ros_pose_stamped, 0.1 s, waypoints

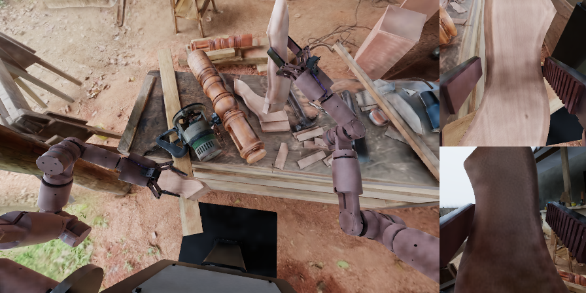R 626 -97 369, 60 73 32, 80 -59 -11, 69. L 236 170 135, -13 -84 -53, -99 14 2, 65. Camera 143 -14 740, 38 11 -92, 13 -99 -7
right_pose: {position: {x: 0.6264, y: -0.0974, z: 0.3688}, orientation: {x: -0.539, y: -0.218, z: -0.712, w: 0.394}}
right_gripper: {position: 0.0694}
left_pose: {position: {x: 0.2362, y: 0.1700, z: 0.1348}, orientation: {x: 0.578, y: -0.655, z: 0.313, w: 0.373}}
left_gripper: {position: 0.0654}

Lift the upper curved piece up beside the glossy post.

right_pose: {position: {x: 0.6549, y: -0.0252, z: 0.4024}, orientation: {x: -0.546, y: -0.156, z: -0.699, w: 0.434}}
right_gripper: {position: 0.0291}
left_pose: {position: {x: 0.2337, y: 0.1346, z: 0.1076}, orientation: {x: 0.618, y: -0.700, z: 0.223, w: 0.280}}
left_gripper: {position: 0.0251}
